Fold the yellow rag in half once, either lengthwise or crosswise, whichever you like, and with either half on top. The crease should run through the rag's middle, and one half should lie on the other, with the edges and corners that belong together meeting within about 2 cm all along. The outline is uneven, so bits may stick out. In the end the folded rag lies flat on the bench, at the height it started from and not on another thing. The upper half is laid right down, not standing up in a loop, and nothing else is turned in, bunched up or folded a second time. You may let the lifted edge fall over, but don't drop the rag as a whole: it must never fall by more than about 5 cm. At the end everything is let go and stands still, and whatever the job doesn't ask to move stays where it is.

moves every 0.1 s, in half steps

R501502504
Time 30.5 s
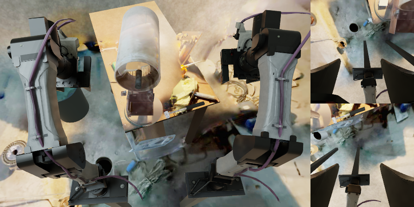C557 R572634359500587549600499502087 L433634350498589546600501502087

R503506518501500498500
R505512539503502497500
R506520562504504495500
R507530580504506493500
R505540595505506491500
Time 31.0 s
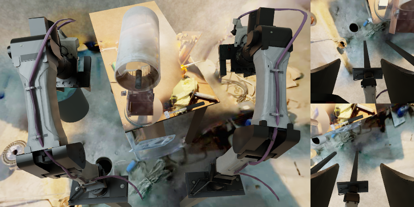C557 R573637371502585552600496502087 L433634350498589546600501502087

R505550608505510489500
R500562617505512489500
R495574626506514487500
R490586631508514488500
R486596631508516486500
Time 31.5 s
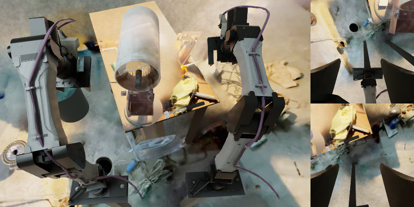C557 R571651399511580559599489497087 L433634350498589546600501502087

R480606630510518486500
R471616625512520487500
R465626617512520487500
R458634606514522489500
R454640597516522490500
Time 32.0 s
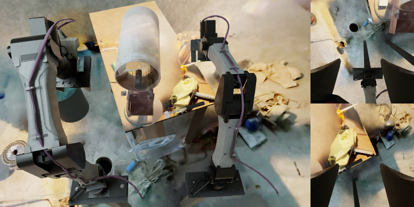C557 R563675428521570568598482488087 L433634350498589546600501502087

R450644583516522490500
R446648567515522492500
R445648552517522493500
R447646538518522495500
R449642522518522495500
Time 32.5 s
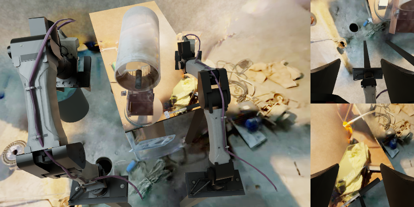C557 R549705444529558576596482477087 L433634350498589546600501502087

R453636509516522496500
R459630498516522496500
R463618491517520499500
R469608484515520498500
R475596478513518500500
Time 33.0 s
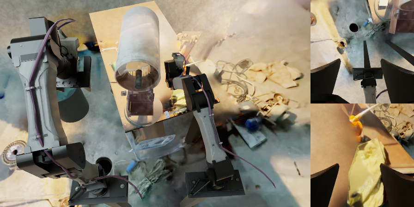C557 R539729445536548580593485467087 L433634350498589546600501502087

R480582477513516500500
R485566479511514499500
R489550480508512500500
R494536484506510500500
R500522487504508499500
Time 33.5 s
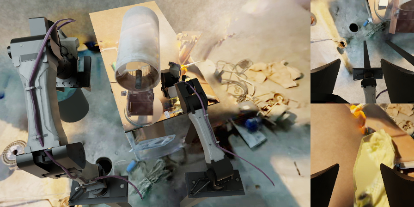C557 R536739443539543581592487462087 L433634350498589546600501502087

R503514490502506501500
R503514490
R500512492
R500512492
R500510494
R500510494
R500510494
R500510494
R500510494
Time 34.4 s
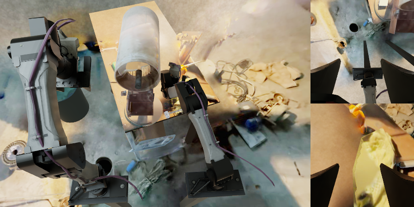C557 R536739442540543581591487461087 L433634350498589546600501502087

R500510494
R500510494
R499506496
R501504498
hold
hold
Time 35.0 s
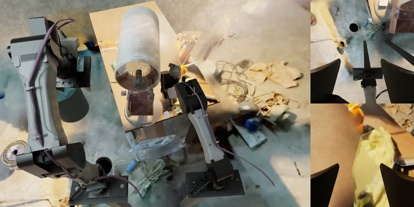C557 R536740442541542581591487460087 L433634350498589546600501502087

R505514506496504486460
R509526513492508472460
R510534522486510462474
R511524526488510457495
R514520531492510458500
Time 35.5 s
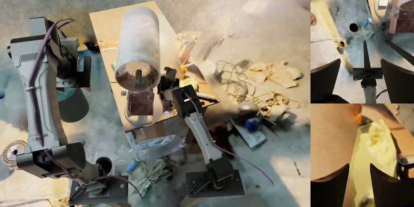C557 R538751443553541574585468458044 L433634350498589546600501502087

R516524530494508458500
R515534513492506470500
R516554490489502482500
R515566477484498489500
R516578469479496494500
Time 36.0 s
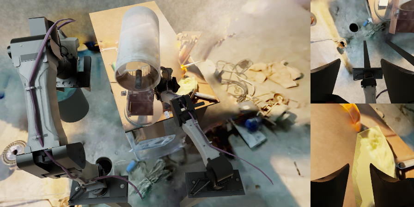C557 R538751447562531572577458452043 L433634350498589546600501502087

R512586466476494495500
R513592464476492495500
R513590464476492497460
R515592463474492496460
R514584467476492497477
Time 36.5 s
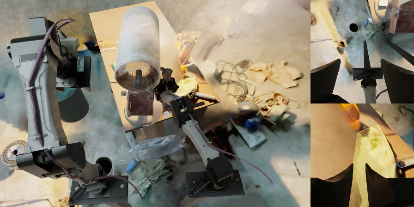C557 R538752446563530572576457451024 L433634350498589546600501502087

R512584468478492497476
R512584468478492497476
R509546484484492497490
R508510502490492499490
R506512500488492498490
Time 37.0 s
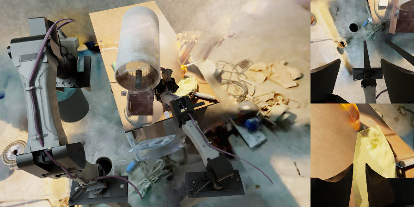C557 R538752446563530572576457451024 L433634350498589546600501502087

R506514500488492498490
R506514500488492498490
R506514500487492500490
R504516499487492500490
R504516501487492500490
R506514502489492501490
R506514502489492501490
R506514500489492501490
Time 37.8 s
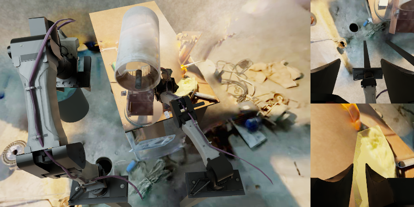C557 R538752446563530572576457451024 L433634350498589546600501502087

R506514500489492501490
R506514500487492500490
R506514502487492500490
R506514502487494500490
R500486508499496504490
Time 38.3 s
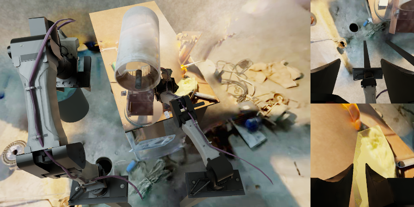C557 R538752446563530572576456452024 L433634350498589546600501502087

R495458517514500510490
R494444519520498525490
R495426524523498536490
R496418528528496546490
R500412535533496552490
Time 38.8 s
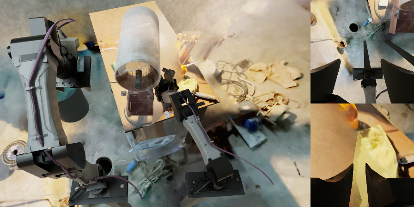C557 R538750444559533574581471449024 L433634350498589546600501502087

R504412537534498554490
R504412537535498557490
R504414535535496557490
R505414533535496557490
R506420529534496554490
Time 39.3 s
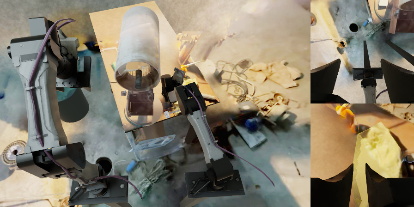C557 R541747443549537579584505446024 L433634350498589546600501502087

R506422529534496554490
R507426525532494553490
R508430523530494553490
R510434522530494553490
R511438520530494553490
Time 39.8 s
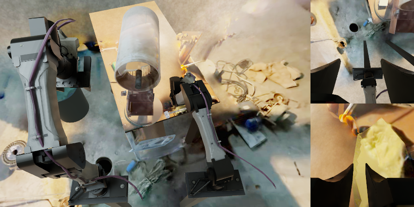C557 R544745442538537585577539449024 L433634350498589546600501502087

R514446517528494552490
R514450515526494552490
R515456513525494549490
R514460510522494544490
R512464510518496537490
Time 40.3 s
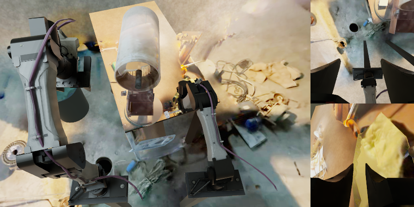C557 R548744441527534590562566457024 L433634350498589546600501502087

R508470509514496531490
R508476509513496527490
R508480507513494527490
R510486503511494524490
R508496500508494521490
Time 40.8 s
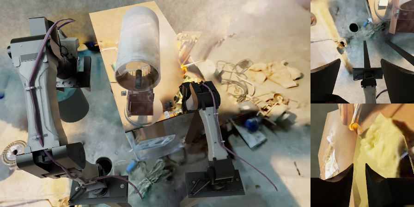C557 R550742441522530593550578463024 L433634350498589546600501502087

R504500501504494514490
R500502500502494509490
R499498502501494504490
hold
R501498502
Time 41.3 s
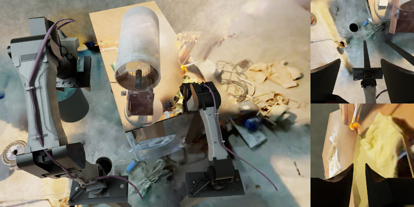C557 R550742441521530593547581464024 L433634350498589546600501502087

hold
R504498501
R503498503
R504498501
R503498503
R503496503
R503496503
R503496503
R512504495504498514490
R522510490508498528490
R530514484509498538490
R530518482510498545490
R526512483510498545490
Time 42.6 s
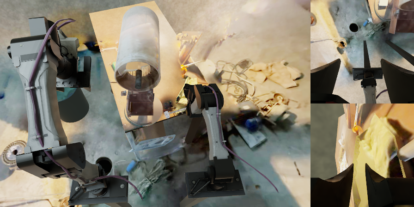C557 R554742439516525595530591471023 L433634350498589546600501502087

R524508484511498547490
R519504487510498545490
R516502490511496541490
R511498493511496534490
R510494495509496532490
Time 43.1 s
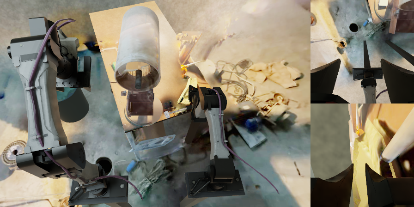C557 R559743437513521597506597478023 L433634350498589546600501502087

R509490497510496530490
R513488498510496528490
R511490499508496523490
R506492502506496514490
R501488504506496508490
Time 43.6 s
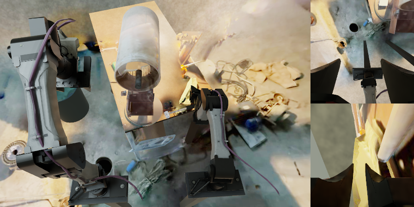C557 R561743435510518598492598483023 L433634350498589546600501502087

R498490506505496504490
R500490506
R500490508
R500488508
R500488508
R500488508
R502488509
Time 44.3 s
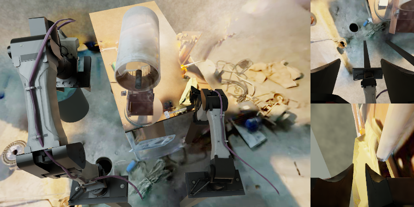C557 R561743435510518598490598483023 L433634350498589546600501502087

R502488509
R502488509
R502488509
R502488509
R502488509
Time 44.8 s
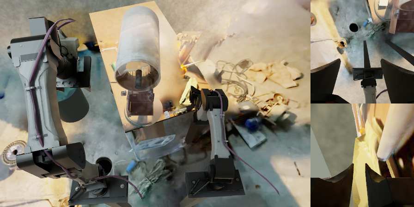C557 R561743435509518598490598483023 L433634350498589546600501502087

R502488507
R502492507
R503494505
R501494504500500500489
R502498501500500500492
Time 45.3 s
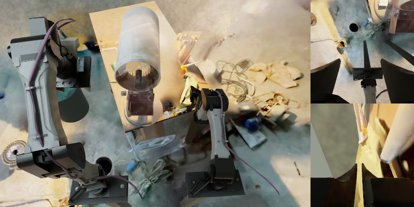C557 R561742436509516598490598484009 L433634350498589546600501502087

R500498500500500500492
R499498502500500500492
hold
R502494501500500500536
R504490501500500500536
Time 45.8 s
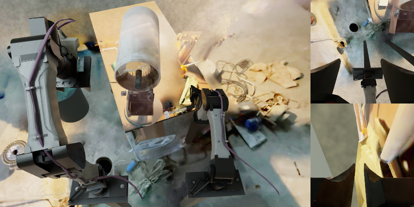C557 R561742436508516598490598485030 L433634350498589546600501502087

R510478503502500499525
R515468505504500499500
R520452504
R524434505507500498500
R522408504507500492500
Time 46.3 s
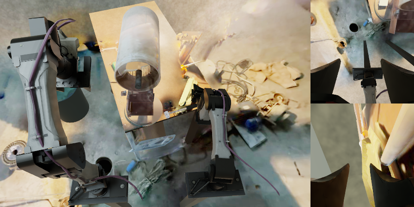C557 R565740435509517598490598484043 L433634350498589546600501502087

R523386507508500488500
R515380507504498474500
R509392505496496463500
R500412500491494453518
R496426499490492451518
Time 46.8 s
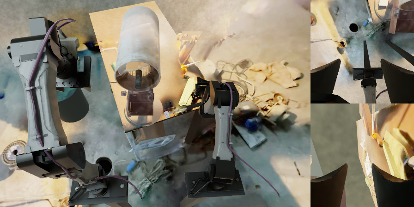C557 R567725436510519598505598481056 L433634350498589546600501502087

R494436498490490449527
R490440497493488448518
R486444498493488448519
R484448497493486448509
R482450499493486448505
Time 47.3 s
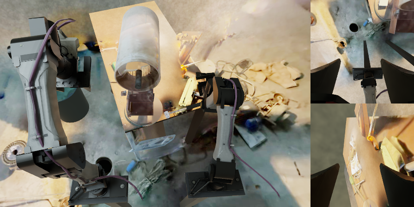C557 R568720436509525596533591474086 L433634350498589546600501502087

R475450499495484448500
R471450500495482448500
R471452498493482448500
R473454498493482448500
R475450501497482447500
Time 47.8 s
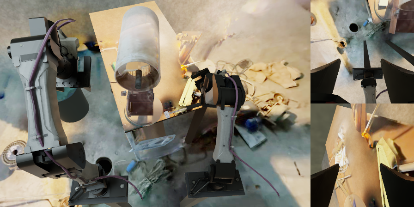C557 R564718435506531595560575472086 L433634350498589546600501502087

R482468497497488461500
R488482492497492474500
R495490490496498484500
R495494488497500489500
R495500488496500493500
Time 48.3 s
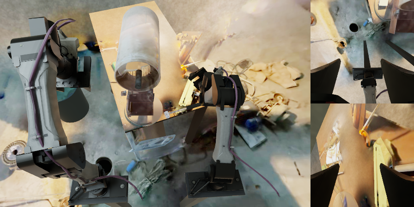C557 R563719435505533594569567473086 L433634350498589546600501502087

R494504486495500494500
R494508484493500494500
R493514481493500494500
R494520479491500495500
R494520479491500495500
R493518481493502496500
R493518481493502496500
R493518481493502496500
R493516481493500496500
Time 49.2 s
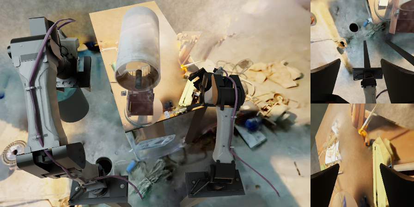C557 R563720434505534594570566473086 L433634350498589546600501502087

R493516481493500496500
R495510488495500496500
R497506491
R497506491
R497506491
R497506491
R497506491
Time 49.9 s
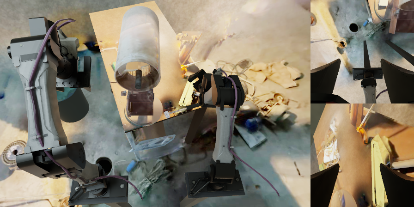C557 R562721433505536593570566471086 L433634350498589546600501502087

R496502493
R497498497
R500494500
R502492501
R502492501
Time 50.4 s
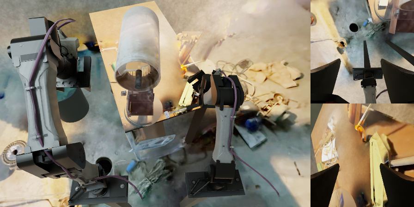C557 R562722432505537593571564471086 L433634350498589546600501502087

R502492501
R501492502
R501492502
R501492502
R501492502
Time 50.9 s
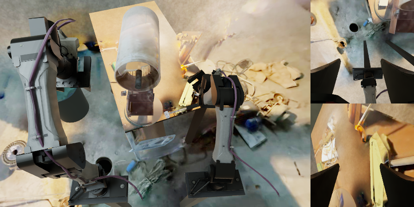C557 R562722432505537593571564470086 L433634350498589546600501502087

R501492502
R501492502
R501492502
R499492502
R499492502
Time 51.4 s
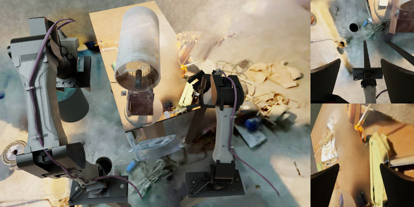C557 R562722432505537593571564470086 L433634350498589546600501502087

R499492502
R499492502
R499492502
R499492502
R499492502
done
